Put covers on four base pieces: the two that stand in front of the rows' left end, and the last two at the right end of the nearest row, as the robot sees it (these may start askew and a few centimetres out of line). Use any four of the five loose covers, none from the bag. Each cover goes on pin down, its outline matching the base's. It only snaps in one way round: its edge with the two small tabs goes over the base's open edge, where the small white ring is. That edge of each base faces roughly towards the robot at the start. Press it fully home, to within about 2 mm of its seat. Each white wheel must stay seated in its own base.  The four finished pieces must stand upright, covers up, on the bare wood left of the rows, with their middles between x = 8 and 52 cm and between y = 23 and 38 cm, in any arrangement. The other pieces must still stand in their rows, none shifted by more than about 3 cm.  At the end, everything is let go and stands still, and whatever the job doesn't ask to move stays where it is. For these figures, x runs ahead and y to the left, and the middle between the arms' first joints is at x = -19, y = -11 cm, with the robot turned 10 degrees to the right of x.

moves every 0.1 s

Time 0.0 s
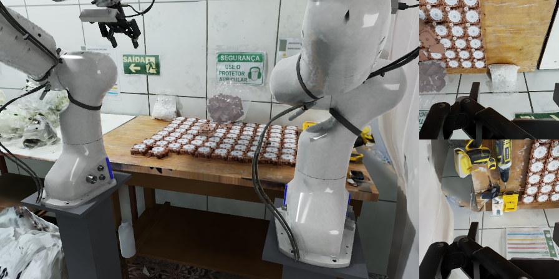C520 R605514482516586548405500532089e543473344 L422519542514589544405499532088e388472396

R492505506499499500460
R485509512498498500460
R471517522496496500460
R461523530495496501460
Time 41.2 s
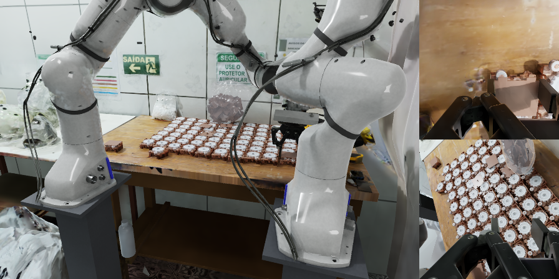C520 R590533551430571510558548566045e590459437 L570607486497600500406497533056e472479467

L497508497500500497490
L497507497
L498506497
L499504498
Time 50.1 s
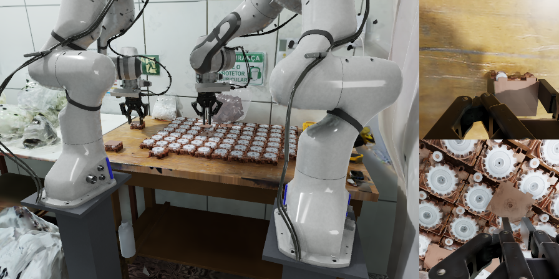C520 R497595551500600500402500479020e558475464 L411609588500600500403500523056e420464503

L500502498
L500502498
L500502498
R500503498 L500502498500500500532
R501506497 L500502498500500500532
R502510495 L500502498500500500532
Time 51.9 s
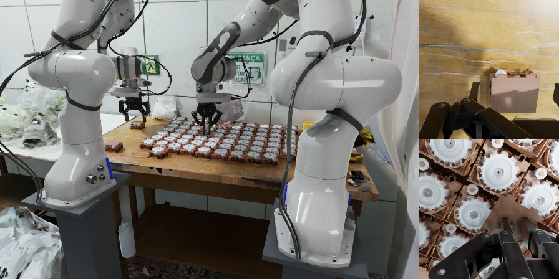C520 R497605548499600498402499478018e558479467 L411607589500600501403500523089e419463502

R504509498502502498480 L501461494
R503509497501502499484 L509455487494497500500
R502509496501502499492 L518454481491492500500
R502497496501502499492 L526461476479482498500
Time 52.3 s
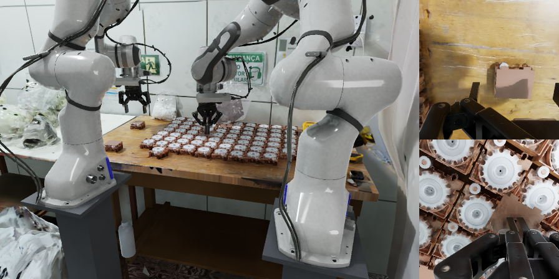C520 R497605549499600499402499478008e558479467 L413597587502600497402503522089e417459496

R502486496501502499492 L531468475470473496500
R503468495 L535473475463467496500
R503451494 L540477478460464495500
R505448491492511505493 L544482480458463495500
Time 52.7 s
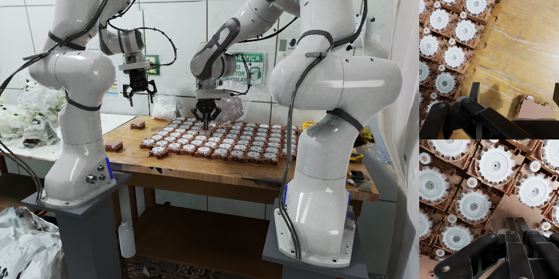C520 R496599550497600500402497481008e558477465 L426583575518591463402514486089e417460498

R508453486482519512492 L545485481457463495500
R511462486473527519492 L545486481456463495500
R511470488469531524492 L546485481456463495500
R508473490467534526492 L546483481455463495500
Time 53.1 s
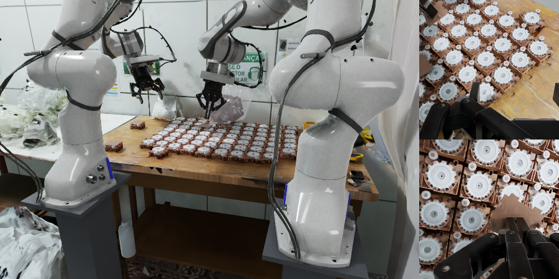C520 R498587547476595480403477511008e565475464 L440576567545566440416508446089e417467507

R503474491466534528492 L546481480455464495500
R499473491465535529493 L547479478455464495500
R497470491464536528493 L547478477455464495500
R497468490463536528493 L547478473454464494500
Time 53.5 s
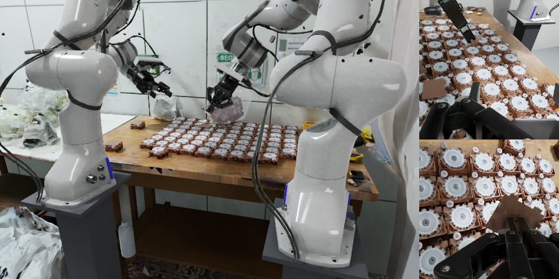C520 R499581545439573468425461554008e577479466 L455568561572534439441485421089e415470511

R497466490463536528493 L547477470454464494500
R498466488462536528493 L546476468454464493500
R500466485462535528493 L545474467453463493500
R501466483462535528493 L542474469455465494500
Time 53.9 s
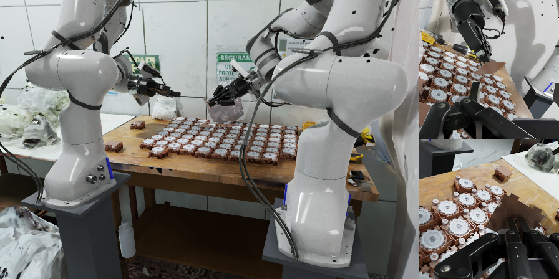C520 R499572546410538478465468588008e590482464 L469561555592502462467453418089e414467508

R501466484462535527493 L540476470457467495500
R502468484462534526493 L547481472470477499500
R502470484463533525493 L557484472481487502500
R501473484466529523493 L560489476489494504500
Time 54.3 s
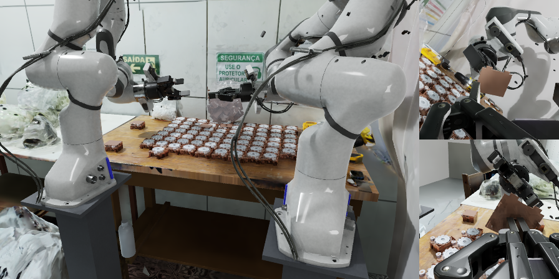C520 R500562545400505506506496600008e600482458 L483555548598488485480434427089e414460499

R502476484469526520493 L559493481493498505500
R501481484475520516493 L547498486494499505500
R501484485480516512493 L537502491495499505500
R500489486487509507493 L525504494495499504500
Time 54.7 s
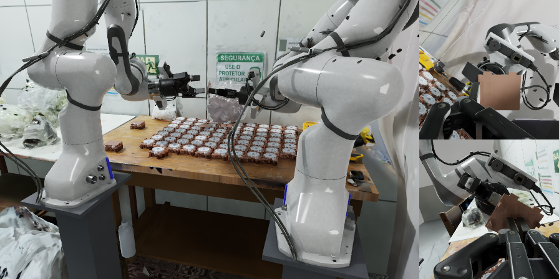C520 R500558544405491529526524594008e606480453 L498551545598488486481433428089e418457494

R500492488493504503493 L518506496495499504500
R500493490496501500493 L514506496495499504500
R500493492 L512507497495499504500
R499493492 L509507497495500505500
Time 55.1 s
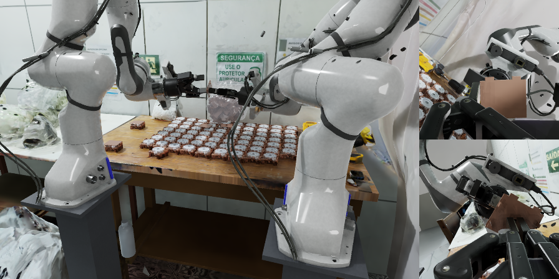C520 R500557543406489532528528592008e607480452 L501551544598487486481433428089e419457493

R499494491 L507507497495500505500
R500495492 L505507497496500504500
R501497494 L505506497496500504500
R501498497 L505507497496500504500
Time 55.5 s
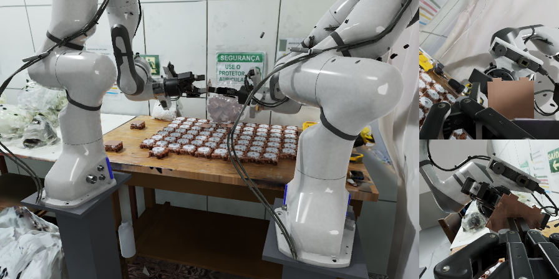C520 R500556541406490532528527592008e607478450 L501551544598488486481433428089e419457493

L505507497496500504500
L504505498496500504500
L502503498497500502500
hold
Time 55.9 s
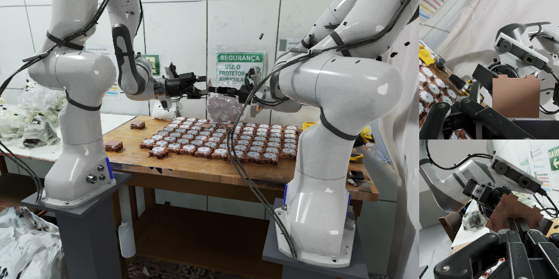C520 R500556541406492532528528592008e606477449 L503553544599490486483430431089e420457493

hold
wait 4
L500498502
L501497503501501500500
L501497503
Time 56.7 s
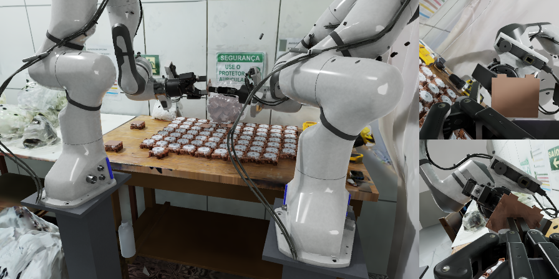C520 R500556541406492532528529592008e606477449 L503553544599490486484429431089e420457492

L501498503
L501499503
L501500502
L501501502
L501501502
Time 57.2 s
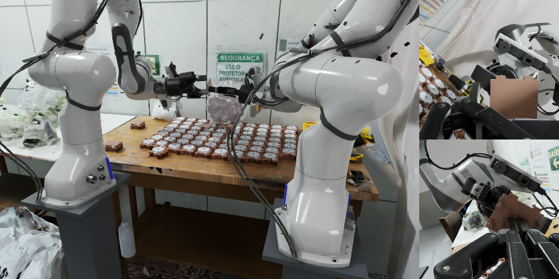C520 R500556541406491532528529592008e606477449 L503552544599490486484430431089e420457492

L501501502501501500460
L501501502501501500460
L501501501501501500460
L500502500500501500460
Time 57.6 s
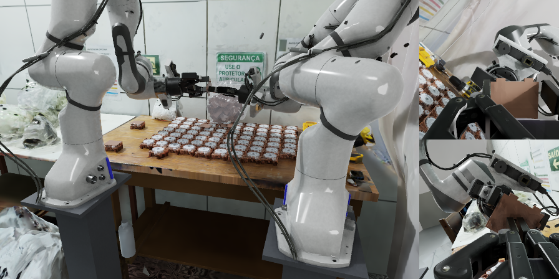C520 R500556541406491532528529592008e607477450 L503552544599490486484430430065e420457492

L500503499500501500460
L500501497500501499460
L500501497500501499460
L500501497500501499460
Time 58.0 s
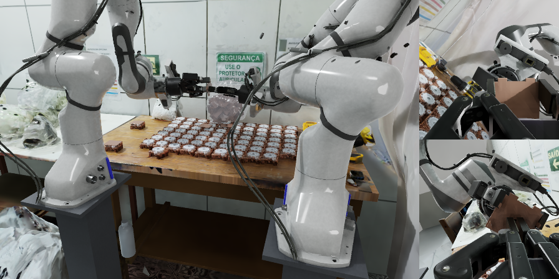C520 R500556541406491532528529591008e607477450 L503552545599491487484430430056e420457492

L500501497
L500501497
L500500497
L500500497
R500499499501499500514 L500500498
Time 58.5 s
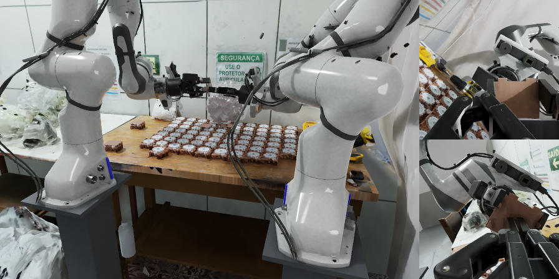C520 R500556541406491532528529591008e607477450 L503552545599491486484430431056e420457493

R500499499501499500512 L500499498
R499498500501500500511 L500499498
R499498499
R499498499 L500499502
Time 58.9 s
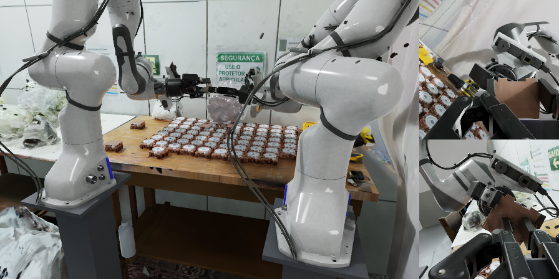C520 R501556541406491532528528592020e607477450 L503553544598490485483430431056e420457493

R499498499 L500499502
R499498499 L500499502
R499498499 L500499502
R499498499 L500499502
R499498499 L500499502
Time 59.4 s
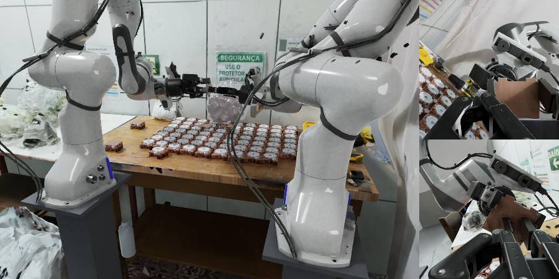C520 R501556541406491532528528592020e607477450 L503553544598490485483430430056e420457493

R499498499 L500499502
R507499496500500501525 L493499503
R515500494500500500525 L486500504
R533502490500500500521 L472505501
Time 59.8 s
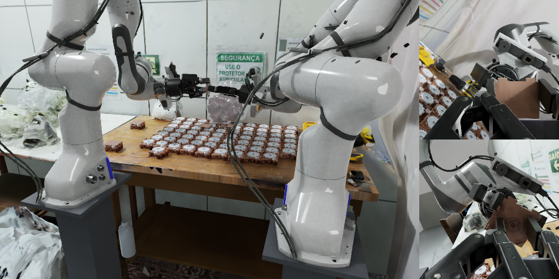C520 R501555541406490531528528592033e607477450 L502552544598490486483430430056e420457493

R550504485500500499512 L458509498
R570500488497499492500 L458512492509510499490
R583494492493498484500 L463514488519521498490
R589485499490496477500 L472516486528531497490
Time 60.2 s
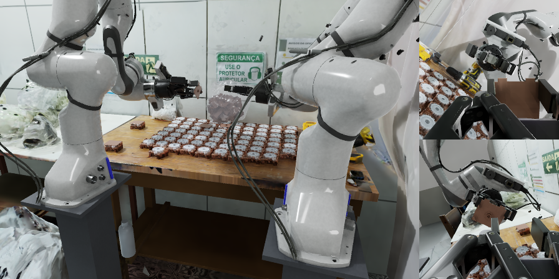C520 R520554540405494531528526592045e609473442 L491555541596492474474439425056e417459497

R589478504488495471500 L477519488533538496490
R588474508487495467500 L478523487536541496490
R586473510486495466500 L476526486537542496490
R587472511486496466500 L476528484537543496490
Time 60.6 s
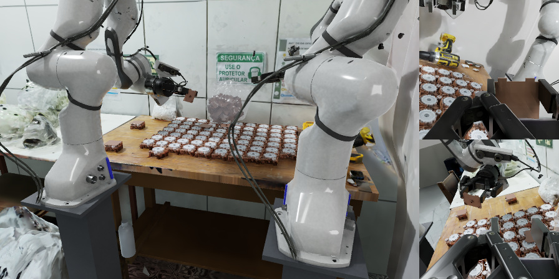C520 R542548543405519525529525592045e600461433 L484559536581503442446466423056e418464503

R589473512487497468500 L476527482537544496490
R590474513488498470500 L476526482538544496490
R589475515488499471500 L475525483538543496490
R581478515489499475500 L474526485540542496490
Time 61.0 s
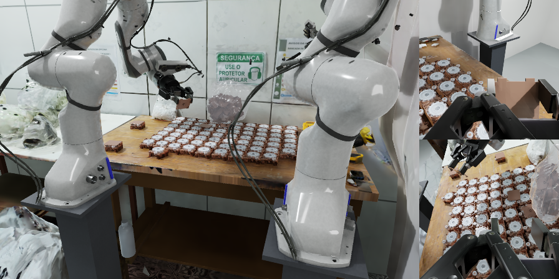C520 R570538547417554516533524591045e593456430 L476567529545530416412498452056e423465503

R574480515490500478500 L473524485541541496490
R559485514492500484500 L472521484542541496490
R549491514493501488500 L471519481542541496490
R533498511495501494500 L470519478542541495490
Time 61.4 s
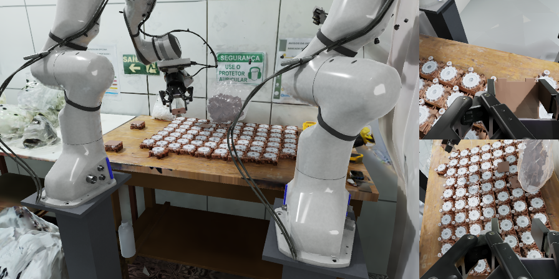C520 R586531549429569511536522591045e593457432 L470575526511562422401513496056e426458492

R522504509496502497500 L468518475542541494490
R515506507497502500500 L469517476541541494490
R512507505497502500500 L470515477541541494490
R511506504497503500500 L472516477538537494490
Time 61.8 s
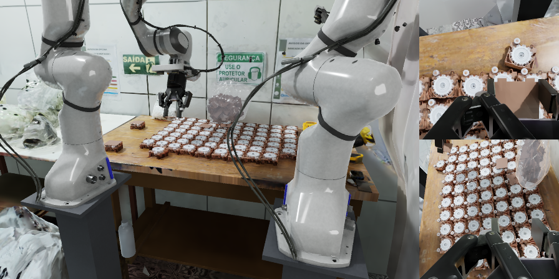C520 R588531550430570510536523591045e595459433 L463582521487587453410509543056e421450474

R511506504497503500500 L473518477534534493490
R509504503498502500500 L476528476524522494490
R506503502 L478536475514512496490
R503501501 L483536481508505497490
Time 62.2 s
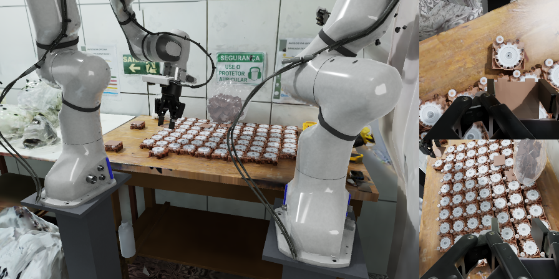C520 R590532551430571510537524590045e597460434 L458589515482595476422501563056e414446461

L489532487504502498490
L495521494503501499490
L499512499
L501506501
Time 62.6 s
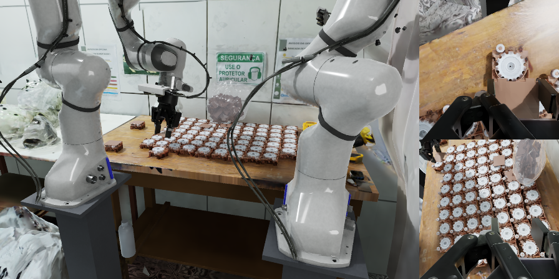C520 R590532551430570510537525589045e597460434 L455596511483596478423501564056e415447463

L502503502503501499490
L501502502
L501501502
hold
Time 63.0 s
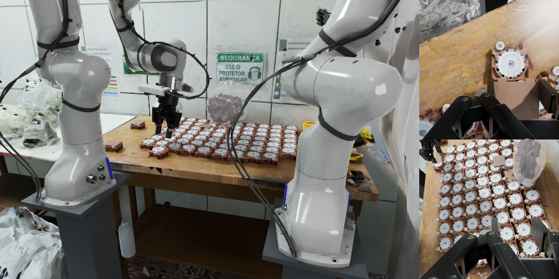C520 R590532551430570510537525589045e597460434 L456597512483596479424501565056e416447463

hold
hold
hold
hold
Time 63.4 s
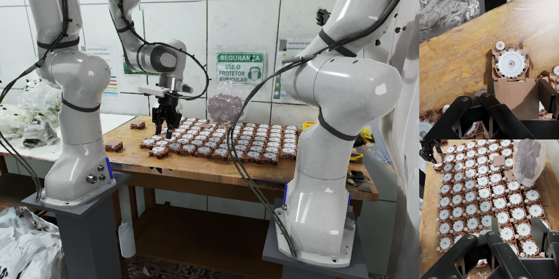C520 R590532551430570510537525589045e597460434 L456597512483597480424500565056e416447463

hold
hold
hold
hold
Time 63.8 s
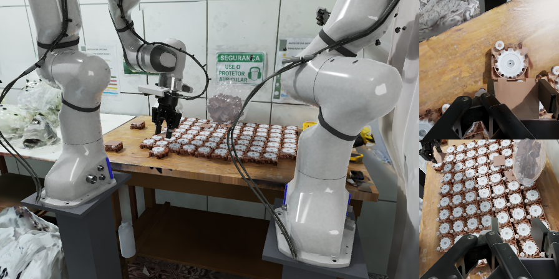C520 R590532551430571510537525589045e597460434 L456597512483597480424500565056e415447463

hold
hold
hold
hold
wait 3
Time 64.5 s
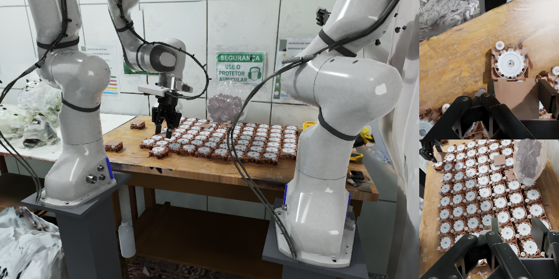C520 R590532551430571510537525589045e597460434 L456597512484597481424500564056e415447462

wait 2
L499503498
L497505495
L493507491
L491508488
L489509487
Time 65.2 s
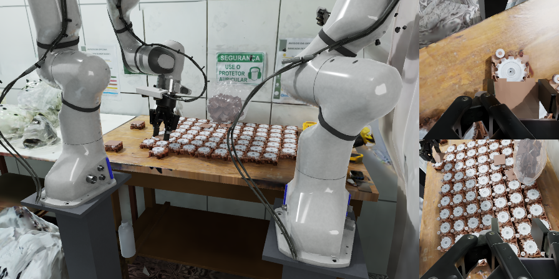C520 R590532551430571510537525589045e597460434 L454598510483596480424500564056e415447462

L488509486
L489508487
L489508488
L492508491
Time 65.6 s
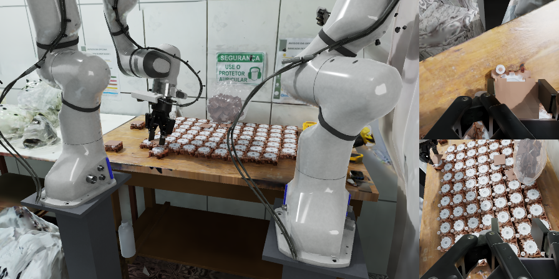C520 R590532551430571510537525589045e597460434 L450601505482596479424500564056e414446461

L494509493
L497510496
L499511499
L500511500
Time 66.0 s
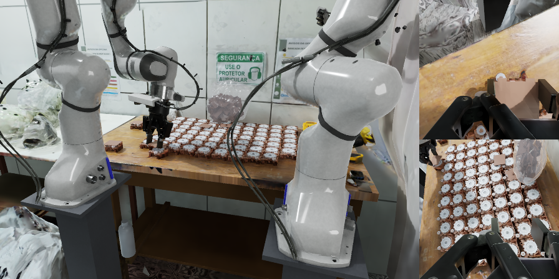C520 R590532551430571510537525589045e597460434 L448603503483597480423500564056e414446461

L501512501
L501511502
L501510502
L502509502
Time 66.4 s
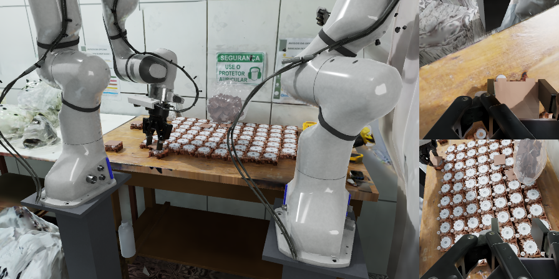C520 R590532551430571510537525589045e597460434 L448605503483597480424500564056e415447463

L502508502
L502507503
L502507503
L501511501
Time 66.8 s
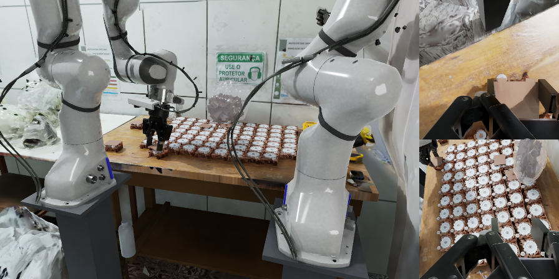C520 R590532551430571510537525589045e597460434 L448606503483597480424500565056e416447464

L500515500
L498518498
L497519497
L497516497
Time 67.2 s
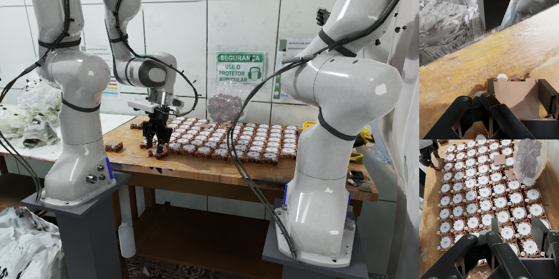C520 R590532551430571510537525589045e597460434 L448608503484597481424500565056e418447466

L498512498
L500500500500500500490
L500500500
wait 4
L500493500
L500486500
L500473500
L499462499
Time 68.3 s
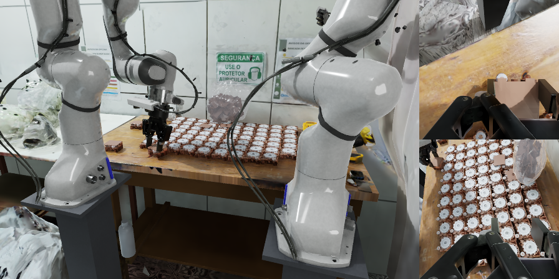C520 R590532551430571510537524589045e597460434 L448605503484597481424500565056e415447462

L489457509500497500490
L479455518500493500490
L462467533500488500490
L447479545499484500490
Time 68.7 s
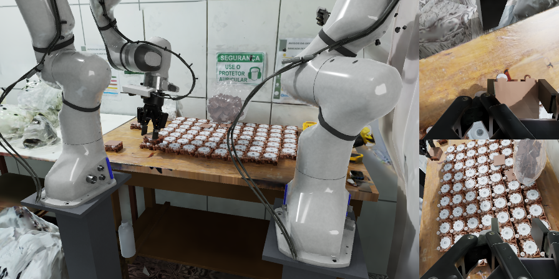C520 R590532551430571510537524589045e597460434 L442595508485597481419499558056e406446453

L437489554498481500490
L433495558497481500490
L433498560497482500490
L435500561496482500490
